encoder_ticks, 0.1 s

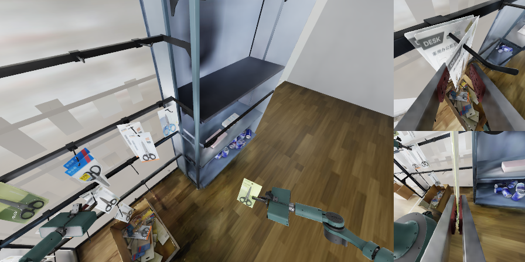R joints 120 -55 46 70 -52 33 -99, 516 -288 667, 41 78 -46, 82 -54 -20, 2. L joints -67 -92 86 -128 -5 31 4, 477 499 690, 79 2 -62, 3 -100 1, 25. Base. Camera 303 0 1383, 68 0 -73, 0 -100 0
3411,1423,2574,2843,1461,2428,921,2,1285,1006,3031,587,1987,2396,2092,25,0,0,2048

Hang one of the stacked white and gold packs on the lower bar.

3411,1423,2574,2843,1461,2428,921,0,1285,1001,3034,585,1992,2398,2093,26,0,0,2048
